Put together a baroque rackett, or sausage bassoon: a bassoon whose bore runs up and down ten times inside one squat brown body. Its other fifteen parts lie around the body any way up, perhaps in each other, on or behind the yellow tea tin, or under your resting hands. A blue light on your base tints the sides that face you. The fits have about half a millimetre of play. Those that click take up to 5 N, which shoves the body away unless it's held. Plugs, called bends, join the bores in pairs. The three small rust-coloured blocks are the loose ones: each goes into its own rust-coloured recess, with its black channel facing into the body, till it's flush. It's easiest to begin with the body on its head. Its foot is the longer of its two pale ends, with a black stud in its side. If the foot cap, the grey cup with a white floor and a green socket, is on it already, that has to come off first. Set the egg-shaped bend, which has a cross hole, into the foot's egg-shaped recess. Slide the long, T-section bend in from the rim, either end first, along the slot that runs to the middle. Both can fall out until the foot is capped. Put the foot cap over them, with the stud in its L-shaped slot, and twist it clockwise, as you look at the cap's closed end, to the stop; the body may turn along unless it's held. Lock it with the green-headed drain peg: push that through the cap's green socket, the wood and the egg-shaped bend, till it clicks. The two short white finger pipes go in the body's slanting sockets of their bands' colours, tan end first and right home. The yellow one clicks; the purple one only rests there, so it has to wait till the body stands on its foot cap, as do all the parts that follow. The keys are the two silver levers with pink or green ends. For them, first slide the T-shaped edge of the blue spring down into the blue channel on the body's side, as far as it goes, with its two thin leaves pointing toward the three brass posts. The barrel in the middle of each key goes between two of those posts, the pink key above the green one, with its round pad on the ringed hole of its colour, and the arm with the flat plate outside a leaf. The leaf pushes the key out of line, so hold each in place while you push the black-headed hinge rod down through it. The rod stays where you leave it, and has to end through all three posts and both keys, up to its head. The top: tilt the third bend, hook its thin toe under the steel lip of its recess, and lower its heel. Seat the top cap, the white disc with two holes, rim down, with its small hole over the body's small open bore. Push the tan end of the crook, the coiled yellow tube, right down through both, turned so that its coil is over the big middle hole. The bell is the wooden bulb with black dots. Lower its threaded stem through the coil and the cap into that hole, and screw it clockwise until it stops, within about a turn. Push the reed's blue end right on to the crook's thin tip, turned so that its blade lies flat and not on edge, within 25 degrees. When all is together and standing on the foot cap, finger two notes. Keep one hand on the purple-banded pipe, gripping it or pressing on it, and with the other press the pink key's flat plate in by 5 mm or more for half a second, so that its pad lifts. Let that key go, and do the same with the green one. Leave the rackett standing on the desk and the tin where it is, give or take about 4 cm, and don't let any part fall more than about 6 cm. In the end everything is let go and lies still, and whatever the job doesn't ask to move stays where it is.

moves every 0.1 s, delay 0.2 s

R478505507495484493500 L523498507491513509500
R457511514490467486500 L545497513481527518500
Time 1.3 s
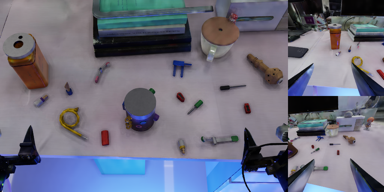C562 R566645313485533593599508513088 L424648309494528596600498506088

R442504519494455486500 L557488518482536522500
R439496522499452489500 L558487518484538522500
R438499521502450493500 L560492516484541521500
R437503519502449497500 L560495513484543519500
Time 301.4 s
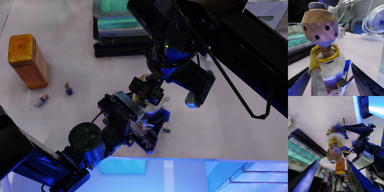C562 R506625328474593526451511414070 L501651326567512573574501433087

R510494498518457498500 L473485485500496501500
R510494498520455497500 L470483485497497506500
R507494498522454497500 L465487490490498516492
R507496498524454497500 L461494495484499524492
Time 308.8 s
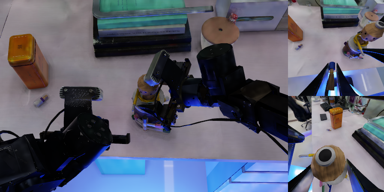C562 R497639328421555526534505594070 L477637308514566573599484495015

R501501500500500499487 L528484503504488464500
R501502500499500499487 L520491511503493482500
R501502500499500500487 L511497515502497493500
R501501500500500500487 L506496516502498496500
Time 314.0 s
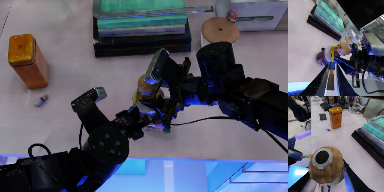C562 R497639329421556526535505594050 L494634313532547583574433509015

L501501504
L501501504
L501501504
L501501503
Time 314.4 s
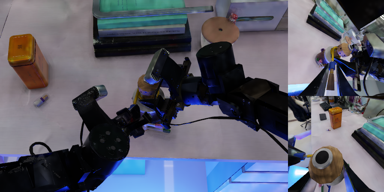C562 R497639329421556526535505594050 L494634314532546583574433509015

R499500498
R499500498
R499500498
R499499498
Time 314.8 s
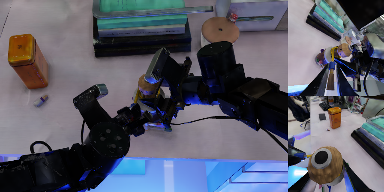C562 R497639330422556527536505593050 L495634315532547583574434509015

R498499497
R498500497
R498500497
R498500497
R498500497
R499499498
R499500498
R499500498
R499499498
R499500498
R499500498 L500500500500500500514
R499500498 L500500500500500500511
L500499499500500500506
R504500506502503499500 L500498499
R504500508502504499500 L500498499
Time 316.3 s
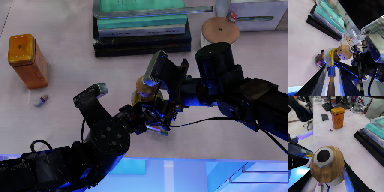C562 R496638327420555523532507594050 L494635316531547582575434509025

R504500508502504499500 L500498499
R504500507502503499500 L499497496
R503500507502503499500 L497495493
R502500505502502499500 L495495491
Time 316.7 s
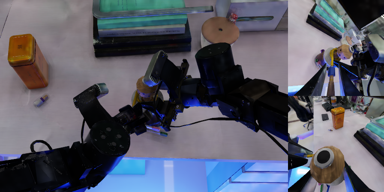C562 R496639327420555523532507594050 L495635315532547582575434509025

R502500505 L494497491
R501500503 L494498492
L493498492
L494500495
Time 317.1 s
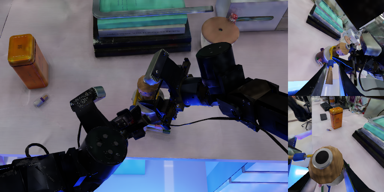C562 R496639329421556525534506594050 L494632312533547582574433508025

L496502498
L497503500
L498502500
L498502500
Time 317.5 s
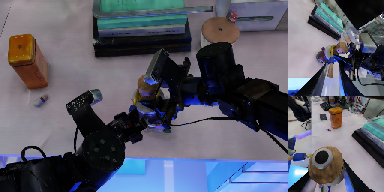C562 R496639329421556526534505594050 L493631310533547582574433508025

L498502500
L498502500
hold
hold
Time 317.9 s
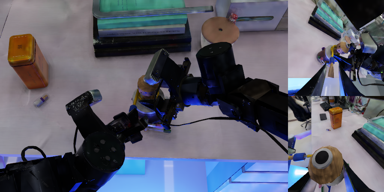C562 R496639329421556526534505594050 L493632310532547582574434509025

hold
hold
R500500500500500500516 L496495491500500500507
R500500500500500500516 L492490482500500500507
R501499499499500500511 L486487479500499500509
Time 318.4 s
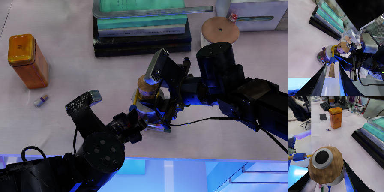C562 R496639329421556526535505594052 L492632309532547582574434509026

R501499497 L482488480500499501506
R507496495 L471499492491492497500
R513492492 L461510505481485493500
R520488489 L453522516473477488500
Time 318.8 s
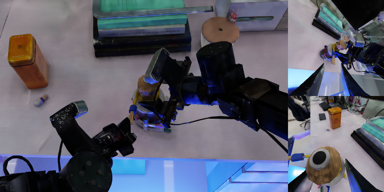C562 R497638330422556527535504593065 L487627302531547582574433510036

R522488486 L450527520469474483500
R524493480499499501494 L451529520468471479500
R524498473499499501494 L455526519470471477500
R521505468499500502487 L459525518472470475500
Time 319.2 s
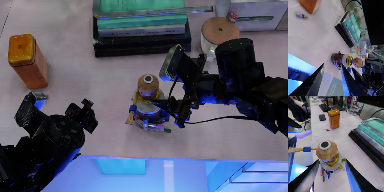C562 R505633327422555529536503593064 L468634309515569571552433553037

R519509466500500502487 L460524518474469474500
R509516468500501503487 L463522518477469473500
R500518472501501504487 L464520518478469472500
R491523475501502504487 L465519518480468471500
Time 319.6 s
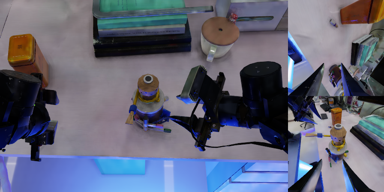C562 R513636316421554530538503593048 L451642318513586550502450586037

R486525478502503504487 L466518517482467470500
R485523485502504504487 L472517516485467469500
R486519492502504503487 L476515516486466468500
R489514502501503503487 L481519519492479479495
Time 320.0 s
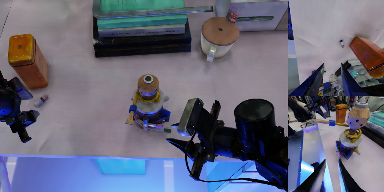C562 R510645306420551532539502592029 L435650326524590536450480584037

R491512509500501502488 L484524523498492490495
R492511513500501501490 L493515516501499496500
R492509514500500501494 L499503508502501498500
R495503508 L503496503502501498500
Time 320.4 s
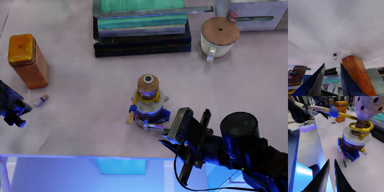C562 R506652307420549535541502591010 L427659332534588533428501569032

R498500502 L503497502501501498500
R499499498 L503498501501501497500
R499500498 L503498501501501497500
R499500498 L503498501
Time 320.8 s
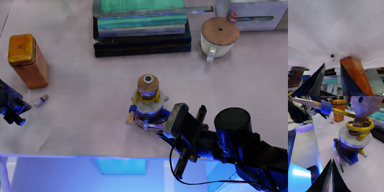C562 R504654310420549536542501591003 L426659334534587534428501569032

R499500498
hold
hold
hold
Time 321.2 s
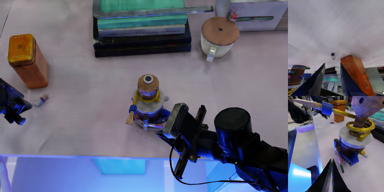C562 R504654310420549535541502591003 L427658334536587535429502570032

hold
L503509504
L506517507
L508519509
L506517508
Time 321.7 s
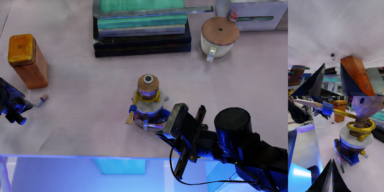C562 R504653310420549535541502591003 L427660335537586535429502570032

L504513507
L502511504
L501507502
L500505501
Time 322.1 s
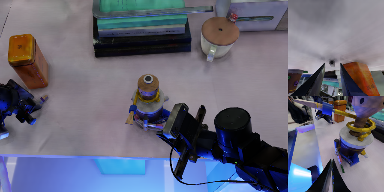C562 R504653310420548535541502591003 L430666337537586535429502571032

L499503500
L499503500
L499502499500498501494
L499502499500498501494
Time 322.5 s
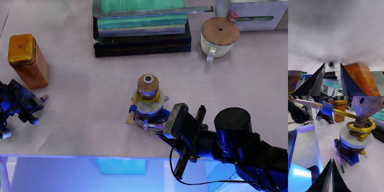C562 R504653310420548535541502591003 L431667338537586535429502571032

L499502499499499501487
L499502498499499501487
L499502498499499501488
L498502498499499501490
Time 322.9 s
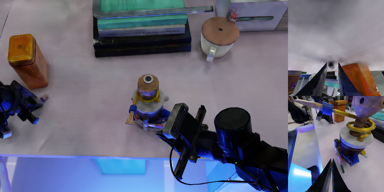C562 R504653310420548535541502591003 L431667338537586536429501570020

L499502498499500501492
L499502498499500501493
L499501498499500501495
L499501499499500501495
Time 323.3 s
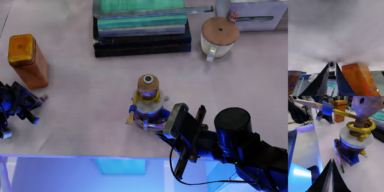C562 R504653310420548535541502591003 L431667338537586536428501570013

L499501499499500501504
L499501498
L499501499
L499501499
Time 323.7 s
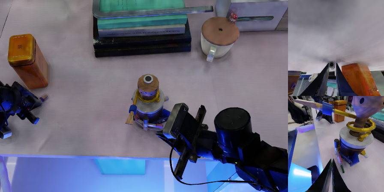C562 R504653310420548535541502591003 L431667338537586536429501570013

hold
hold
hold
hold
